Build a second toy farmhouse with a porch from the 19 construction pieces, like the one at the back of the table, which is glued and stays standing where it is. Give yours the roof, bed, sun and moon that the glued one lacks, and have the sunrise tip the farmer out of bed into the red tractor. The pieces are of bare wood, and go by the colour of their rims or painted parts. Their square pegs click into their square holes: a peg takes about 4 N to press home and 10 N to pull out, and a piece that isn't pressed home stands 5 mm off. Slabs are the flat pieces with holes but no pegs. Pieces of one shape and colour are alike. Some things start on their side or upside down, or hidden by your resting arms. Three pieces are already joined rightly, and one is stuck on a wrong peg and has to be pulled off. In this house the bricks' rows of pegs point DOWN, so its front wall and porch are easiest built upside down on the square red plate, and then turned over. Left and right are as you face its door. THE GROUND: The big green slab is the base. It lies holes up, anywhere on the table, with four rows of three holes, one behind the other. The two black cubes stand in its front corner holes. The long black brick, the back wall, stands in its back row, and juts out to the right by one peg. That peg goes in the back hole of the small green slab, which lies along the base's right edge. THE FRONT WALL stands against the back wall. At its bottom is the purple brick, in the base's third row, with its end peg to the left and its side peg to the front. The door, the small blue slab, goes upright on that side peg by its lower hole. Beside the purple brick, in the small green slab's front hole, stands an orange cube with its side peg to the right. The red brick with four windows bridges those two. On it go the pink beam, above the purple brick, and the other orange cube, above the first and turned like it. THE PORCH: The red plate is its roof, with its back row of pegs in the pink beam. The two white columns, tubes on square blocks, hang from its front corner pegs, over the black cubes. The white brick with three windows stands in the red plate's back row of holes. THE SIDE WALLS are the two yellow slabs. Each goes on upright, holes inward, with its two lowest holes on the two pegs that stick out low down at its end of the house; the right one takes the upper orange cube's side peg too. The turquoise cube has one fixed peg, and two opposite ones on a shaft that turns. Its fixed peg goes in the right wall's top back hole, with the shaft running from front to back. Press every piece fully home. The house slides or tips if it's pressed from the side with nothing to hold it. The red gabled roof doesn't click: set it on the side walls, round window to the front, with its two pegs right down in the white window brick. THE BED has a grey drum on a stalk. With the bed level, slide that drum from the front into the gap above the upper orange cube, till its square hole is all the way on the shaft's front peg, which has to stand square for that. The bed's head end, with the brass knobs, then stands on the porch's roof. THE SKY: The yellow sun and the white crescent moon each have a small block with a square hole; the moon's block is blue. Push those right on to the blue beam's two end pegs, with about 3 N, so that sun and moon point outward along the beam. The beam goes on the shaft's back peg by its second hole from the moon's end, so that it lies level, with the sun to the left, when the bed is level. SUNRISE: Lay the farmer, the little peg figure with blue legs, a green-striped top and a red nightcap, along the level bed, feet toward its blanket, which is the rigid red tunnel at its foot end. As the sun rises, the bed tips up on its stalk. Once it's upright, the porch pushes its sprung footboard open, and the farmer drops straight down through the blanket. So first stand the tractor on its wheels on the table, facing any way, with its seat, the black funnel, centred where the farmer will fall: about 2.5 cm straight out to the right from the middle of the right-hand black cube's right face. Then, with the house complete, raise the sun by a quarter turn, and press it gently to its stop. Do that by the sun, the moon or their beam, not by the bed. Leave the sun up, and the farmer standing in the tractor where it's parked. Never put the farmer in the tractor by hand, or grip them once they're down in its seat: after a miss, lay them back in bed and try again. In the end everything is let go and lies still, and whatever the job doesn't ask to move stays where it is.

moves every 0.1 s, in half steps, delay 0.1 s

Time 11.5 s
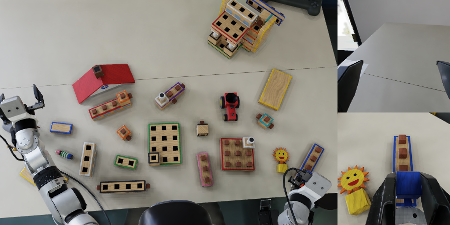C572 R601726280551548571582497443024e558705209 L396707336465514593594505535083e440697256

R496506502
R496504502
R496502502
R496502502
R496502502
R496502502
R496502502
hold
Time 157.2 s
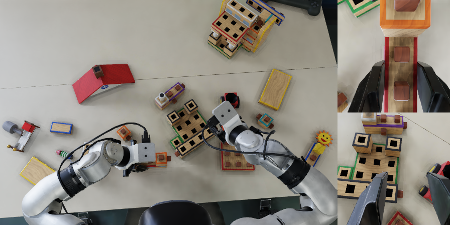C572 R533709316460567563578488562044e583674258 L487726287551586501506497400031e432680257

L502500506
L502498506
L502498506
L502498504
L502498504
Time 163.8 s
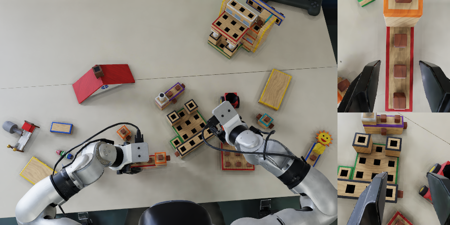C572 R533709316460567563578488562044e583674258 L482724288551586504509500400044e430678254

L496482502
L502494502
L502496502
L500496504
L500496504
hold
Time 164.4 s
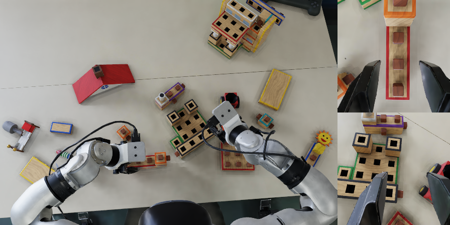C572 R533709316460567563578488562044e583674258 L481721288551586504508500400044e429676253

hold
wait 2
L495464520
L489426539
L492422554502484494493
L496442556501470488493
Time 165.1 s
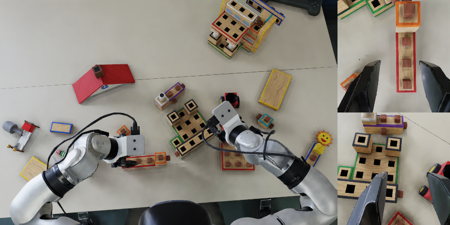C572 R533709316460567563578488562044e583674258 L480710294552585507508503400042e430673256

L506462561501464484500
L509466571505460484500
L515476573505460484500
L514484575505460484500
L516494577505458484500
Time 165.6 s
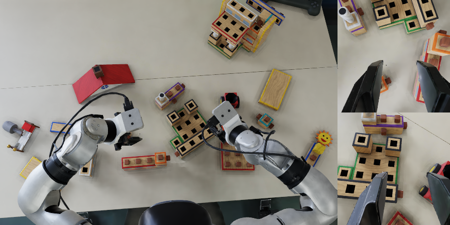C572 R533709316460567563578488562044e583674258 L483704308557579523535502406038e434674262

L516500579505458486500
L518510578505458486500
L519518570505462486500
L512514549505474490500
L507518537502484496500
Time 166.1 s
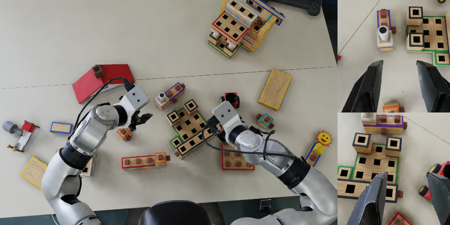C572 R533709316460567563578488562044e583674258 L488706322556572540558500419038e441680268

L508520531502492498500
L514522527
L510520525
L509518519502498502500
L509514517
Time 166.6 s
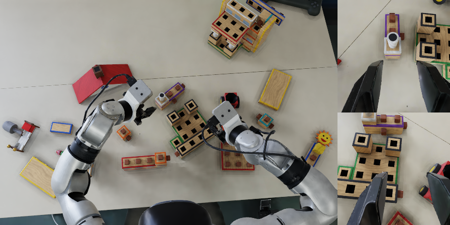C572 R533709316460567563578488562044e583674258 L490711327556571544563498423038e445683270

L509510515
L507510515
L509508515504500502500
L509506513
L505502508
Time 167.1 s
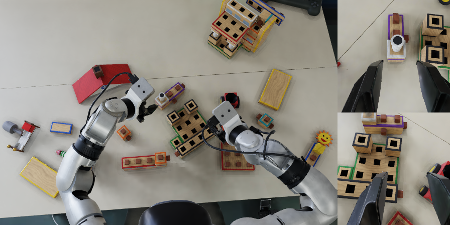C572 R533709316460567563578488562044e583674258 L491714330556570544564497424038e447684271

L504500506
L506498502
L506498502
L506496502
L506496500
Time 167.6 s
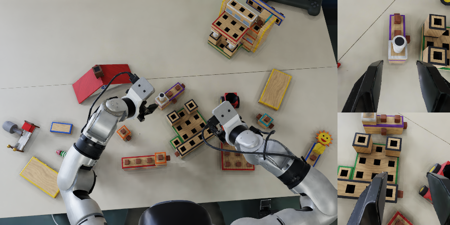C572 R533709316460567563578488562044e583674258 L491714331555570545565498424038e448684271

L504498500
hold
L504498500
hold
hold
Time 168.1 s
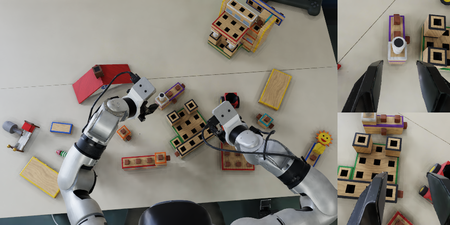C572 R533709316460567563578488562044e583674258 L492714331555570545564499423038e449684272

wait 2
L509510511502498500500
L519520519
L515520517
L503522518
L505522514
L505518512
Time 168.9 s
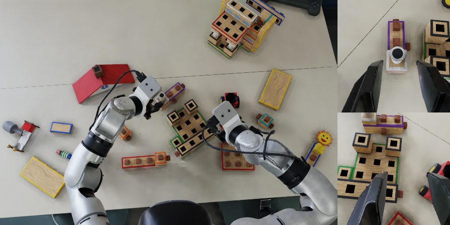C572 R533709316460567563578488562044e583674258 L496717333555570546564500423038e452685273

L501516510
L503514510
L503516510
L503516508
L501516508
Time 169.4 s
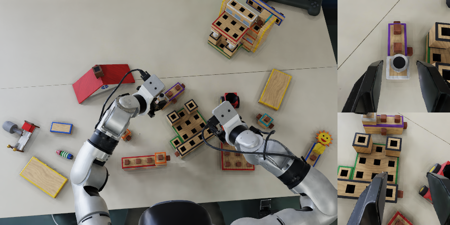C572 R533709316460567563578488562044e583674258 L498720336555570546564500424038e455686274

L505514508
L500512506
L498508502500498502469
L496504500500498502469
L496504500500500502482
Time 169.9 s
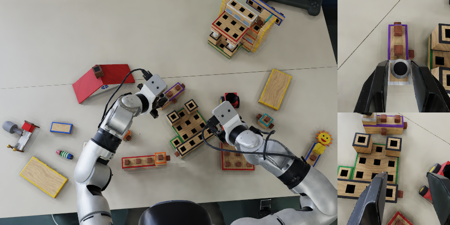C572 R533709316460567563578488562044e583674258 L499721337555570547565501424021e457686275

L498506498498500500490
L498506498498500500490
L496504500498500500490
L496504500
L496504500
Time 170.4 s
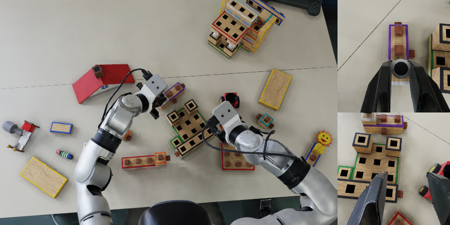C572 R533709316460567563578488562044e583674258 L499721337555569547564501423017e457686275

L498504500
L498504500
L498504498
L498504498
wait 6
R500498498505510508500 L500476498
R502496496511520517500 L498450498
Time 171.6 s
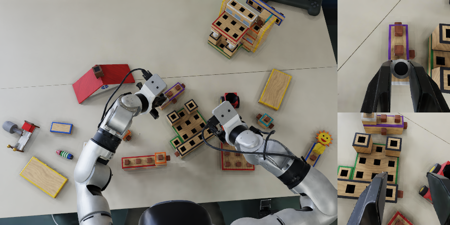C572 R534710316460566563579489561044e583675257 L498721337554570546564501424017e455685275

R500492500514524521500 L487428489
R497484508517522519500 L481412485504502494490
R495484510515520519500 L482404479507504492490
R496490506511512513500 L497428486507506492490
R498492504511512513500 L493430481507506492490
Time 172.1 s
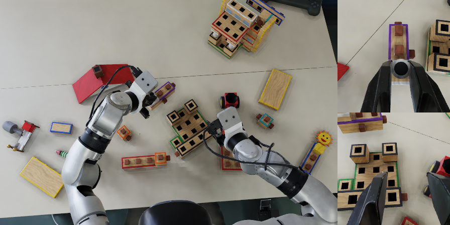C572 R534710316463557573588496548044e584678254 L491711334550573546566501425017e450681274

R500494506511514513500 L490424475507506490490
R498494504513518517500 L478408468507504490490
R498492504509512511500 L498430478507506490490
R499484490509496513500 L502432472507512482490
R500476476509480515500 L497426466508516473490
